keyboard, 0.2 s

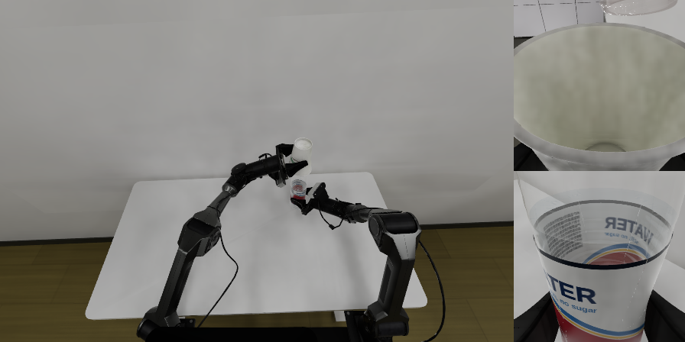R 147 814 526, -75 34 57, 62 4 79, 57. L 133 571 528, 94 -35 7, -8 -1 100, 69. Camera 923, -2 78 63, 100 3 0

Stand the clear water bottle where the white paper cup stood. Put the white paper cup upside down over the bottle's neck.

R> f3 x4 L> x2
